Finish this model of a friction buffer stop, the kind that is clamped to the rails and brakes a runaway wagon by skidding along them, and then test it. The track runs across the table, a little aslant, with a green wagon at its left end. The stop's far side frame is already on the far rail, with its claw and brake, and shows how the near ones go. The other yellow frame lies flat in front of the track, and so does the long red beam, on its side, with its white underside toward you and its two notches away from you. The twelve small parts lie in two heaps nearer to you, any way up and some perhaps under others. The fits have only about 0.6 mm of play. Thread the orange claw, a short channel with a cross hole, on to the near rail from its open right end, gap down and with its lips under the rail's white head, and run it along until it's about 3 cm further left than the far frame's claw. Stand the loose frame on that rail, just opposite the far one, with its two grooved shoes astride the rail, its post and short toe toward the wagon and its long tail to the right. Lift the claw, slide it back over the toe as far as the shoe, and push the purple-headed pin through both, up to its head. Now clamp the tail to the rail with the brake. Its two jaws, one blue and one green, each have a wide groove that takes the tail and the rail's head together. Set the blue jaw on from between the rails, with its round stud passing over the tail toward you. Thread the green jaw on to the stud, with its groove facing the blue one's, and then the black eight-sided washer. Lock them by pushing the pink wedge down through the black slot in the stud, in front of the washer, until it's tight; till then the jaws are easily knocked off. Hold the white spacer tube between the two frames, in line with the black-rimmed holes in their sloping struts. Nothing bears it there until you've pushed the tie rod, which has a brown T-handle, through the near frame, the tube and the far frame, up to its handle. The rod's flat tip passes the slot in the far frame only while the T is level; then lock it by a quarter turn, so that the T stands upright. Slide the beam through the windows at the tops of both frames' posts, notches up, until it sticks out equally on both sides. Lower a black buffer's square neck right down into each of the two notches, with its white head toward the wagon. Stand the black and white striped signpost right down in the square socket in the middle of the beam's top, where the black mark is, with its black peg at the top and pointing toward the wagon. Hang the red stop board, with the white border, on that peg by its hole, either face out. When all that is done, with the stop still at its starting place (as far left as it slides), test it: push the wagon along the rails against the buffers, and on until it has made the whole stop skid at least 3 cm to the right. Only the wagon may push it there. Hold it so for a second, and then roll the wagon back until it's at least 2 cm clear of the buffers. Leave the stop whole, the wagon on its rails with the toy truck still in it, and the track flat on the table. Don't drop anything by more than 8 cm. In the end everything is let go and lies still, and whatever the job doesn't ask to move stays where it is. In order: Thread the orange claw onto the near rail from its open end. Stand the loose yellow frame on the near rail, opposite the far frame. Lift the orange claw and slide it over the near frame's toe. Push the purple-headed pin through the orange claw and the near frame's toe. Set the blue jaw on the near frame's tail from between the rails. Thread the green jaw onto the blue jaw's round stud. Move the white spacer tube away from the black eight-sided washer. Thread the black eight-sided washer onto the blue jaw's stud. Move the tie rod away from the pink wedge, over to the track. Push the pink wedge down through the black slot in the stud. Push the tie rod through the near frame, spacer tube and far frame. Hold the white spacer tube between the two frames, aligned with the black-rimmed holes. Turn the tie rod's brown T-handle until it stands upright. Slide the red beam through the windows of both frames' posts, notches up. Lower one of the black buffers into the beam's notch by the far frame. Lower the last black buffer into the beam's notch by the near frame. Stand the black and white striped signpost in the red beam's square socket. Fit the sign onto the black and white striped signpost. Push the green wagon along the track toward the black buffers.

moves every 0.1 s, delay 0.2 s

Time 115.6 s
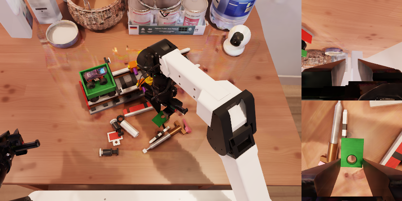C564 R515684328509596474431525568035 L411661306483558580402501478020

R500498498
R500498498
R500498498
hold
hold
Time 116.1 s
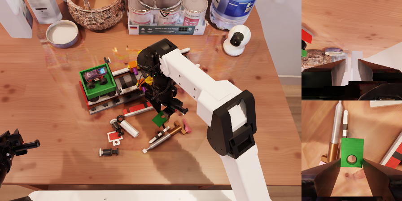C564 R515683328509596474431525568035 L411661306483558580402501478020

hold
hold
R502497502502498502490 L507497504500502500500
R504494504505496505490 L514494508499505499500
R504494508508494508490 L523493515499508499500
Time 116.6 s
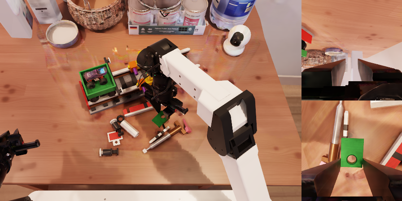C564 R515683328509596473431525568035 L412661306483558580402501479020

R504496510510492509490 L528495519500510498500
R503499510510492509490 L527496518500509498500
R502499510510491509490 L528496519500508498500
R502500511511491508490 L530496521500508498500
